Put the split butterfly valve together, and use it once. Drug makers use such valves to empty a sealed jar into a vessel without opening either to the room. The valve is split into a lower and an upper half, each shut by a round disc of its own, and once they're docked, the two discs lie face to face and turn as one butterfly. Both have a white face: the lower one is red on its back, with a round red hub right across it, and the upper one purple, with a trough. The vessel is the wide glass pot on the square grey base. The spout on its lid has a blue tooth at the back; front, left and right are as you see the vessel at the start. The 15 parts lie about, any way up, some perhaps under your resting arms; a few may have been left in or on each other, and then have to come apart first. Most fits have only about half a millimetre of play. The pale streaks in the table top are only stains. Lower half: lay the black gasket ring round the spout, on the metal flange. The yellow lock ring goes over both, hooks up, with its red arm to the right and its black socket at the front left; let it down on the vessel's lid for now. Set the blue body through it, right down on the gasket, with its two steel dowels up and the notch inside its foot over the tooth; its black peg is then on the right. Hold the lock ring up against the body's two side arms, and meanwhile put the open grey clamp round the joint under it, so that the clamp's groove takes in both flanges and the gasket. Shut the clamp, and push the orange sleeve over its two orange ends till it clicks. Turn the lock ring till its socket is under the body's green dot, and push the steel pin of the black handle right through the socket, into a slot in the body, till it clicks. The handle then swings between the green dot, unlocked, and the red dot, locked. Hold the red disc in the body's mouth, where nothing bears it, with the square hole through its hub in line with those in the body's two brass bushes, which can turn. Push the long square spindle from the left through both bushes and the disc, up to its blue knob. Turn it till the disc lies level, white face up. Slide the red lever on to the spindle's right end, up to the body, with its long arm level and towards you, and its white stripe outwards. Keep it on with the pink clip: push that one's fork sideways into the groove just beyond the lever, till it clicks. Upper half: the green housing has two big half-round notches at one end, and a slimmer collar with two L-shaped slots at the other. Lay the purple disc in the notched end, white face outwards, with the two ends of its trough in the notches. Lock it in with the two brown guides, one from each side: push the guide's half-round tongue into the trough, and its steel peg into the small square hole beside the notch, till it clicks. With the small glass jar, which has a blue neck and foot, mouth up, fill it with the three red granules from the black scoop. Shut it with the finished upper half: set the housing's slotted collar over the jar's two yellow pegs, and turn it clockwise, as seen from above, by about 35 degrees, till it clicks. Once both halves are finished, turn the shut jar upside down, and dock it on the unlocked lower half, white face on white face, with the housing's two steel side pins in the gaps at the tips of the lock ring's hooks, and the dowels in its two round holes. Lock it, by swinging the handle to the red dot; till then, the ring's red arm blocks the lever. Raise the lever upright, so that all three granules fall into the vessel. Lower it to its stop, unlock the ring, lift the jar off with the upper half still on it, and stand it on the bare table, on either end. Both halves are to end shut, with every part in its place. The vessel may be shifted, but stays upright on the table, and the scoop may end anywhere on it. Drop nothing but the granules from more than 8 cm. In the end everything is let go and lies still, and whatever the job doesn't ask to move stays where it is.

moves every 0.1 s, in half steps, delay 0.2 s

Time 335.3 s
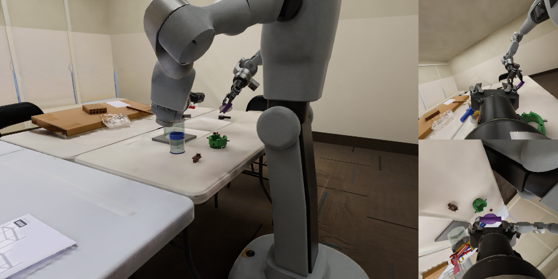C517 R515552544457551426537435434081e617459623 L484529531522492597592534482077e486485381

R454474487466510497490
R453472489465510499490
R455474491465508501490
R459476490465506501490
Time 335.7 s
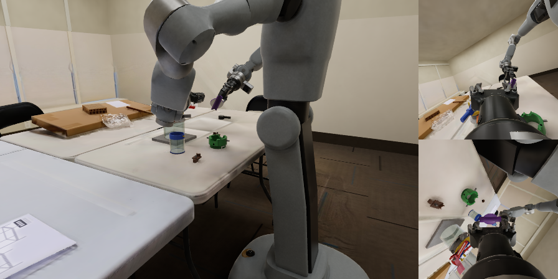C517 R505546540451532419530419450081e608462625 L484529531522492597592534482077e486485381

R460476494465506501490
R460474496465506503490
R464476499464506505490
R467478500466506506490
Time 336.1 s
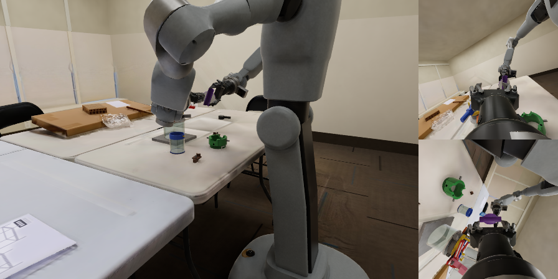C517 R496539539447509416529409472081e599468625 L484529531522492597592534482077e486485381

R471478502466506506490
R471474504466504508490
R471478504466504508490
R469478504466506508490
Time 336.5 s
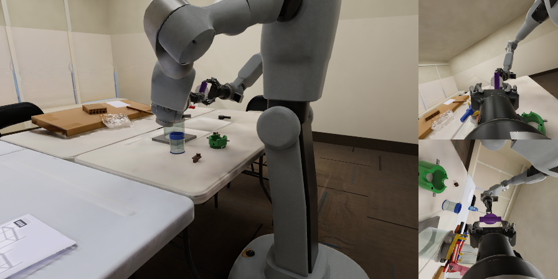C517 R489532539444484419533406495081e591477623 L484529531522492597592534482077e486485381

R484490501479504502490
R496500497
hold
hold
